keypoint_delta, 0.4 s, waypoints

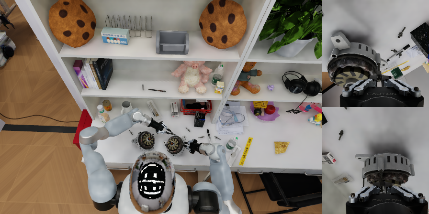R 164 1228 537, -52 71 46, -31 35 -89, 10. L 91 1244 626, 85 47 -22, 45 -44 77, 10. Camera 1368, 1 82 57, 100 -1 0

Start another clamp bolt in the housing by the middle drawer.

R501502501497503491503496510 L503503502496505492505496507
